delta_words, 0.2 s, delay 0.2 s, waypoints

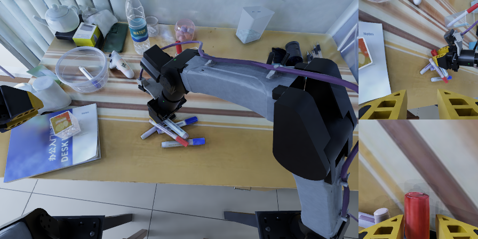R -53 521 269, -30 95 2, 67 20 72, 26. L -297 329 185, 51 69 51, 74 -66 15, 25. Camera 545, 1 90 43, 100 -1 0

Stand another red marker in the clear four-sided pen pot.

R left 2 down 1 tipaway 1 tipleft 1 open 1 L left 1 tipaway 0 close 1
